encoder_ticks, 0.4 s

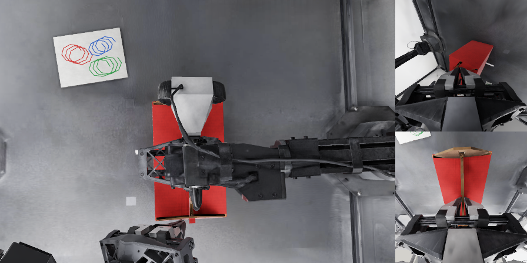R joints 2 13 -14 -1 91 92, -12 -40 218, 0 -1 -100, 1 -100 1, 6. L joints -27 9 -3 35 61 46, -121 -20 238, 28 -58 -77, -2 80 -60, 0. Camera 1 -9 867, 6 -7 -100, -2 -100 7
2073,2199,1888,2035,3082,3094,6,1746,2147,2019,2447,2745,2576,0

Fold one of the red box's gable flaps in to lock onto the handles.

2076,2199,1888,2037,3082,3093,0,1757,2150,2018,2449,2749,2577,0
